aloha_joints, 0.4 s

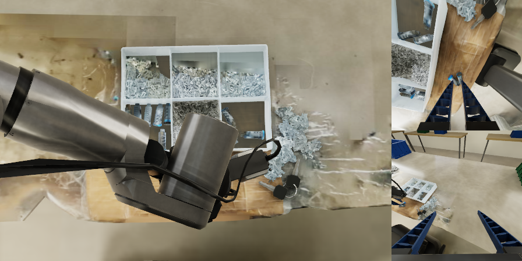R joints 50 -45 -71 -130 63 -66 51, 241 -413 239, 75 31 -59, 39 -92 0, 101. L joints -108 33 -97 -119 -90 -62 -130, 224 6 40, 0 0 -100, -93 -37 0, 19. Camera 190 -2 893, 15 0 -99, 2 -100 0
[-1.885, 0.575, -1.699, -2.071, -1.572, -1.076, -2.262, 0.18, 0.878, -0.792, -1.248, -2.270, 1.108, -1.146, 0.896, 1.00]

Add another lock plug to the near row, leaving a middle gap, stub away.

[-1.881, 0.552, -1.703, -2.070, -1.586, -1.073, -2.487, 0.19, 0.878, -0.792, -1.248, -2.270, 1.108, -1.146, 0.896, 1.00]
